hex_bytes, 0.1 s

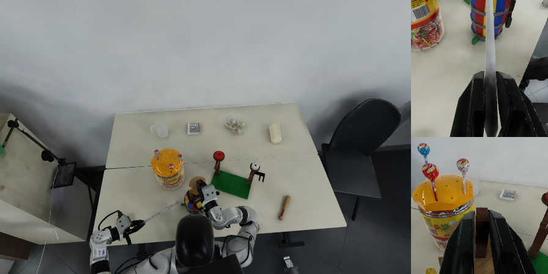R -24 900 388, -43 9 90, 90 5 42, 10. L -266 1000 247, 76 46 47, 53 -1 -84, 10. Camera 1159, 0 82 57, 100 0 0

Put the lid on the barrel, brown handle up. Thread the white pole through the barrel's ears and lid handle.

7AB7BB8038447D37DFFFF800800800800800800FFF
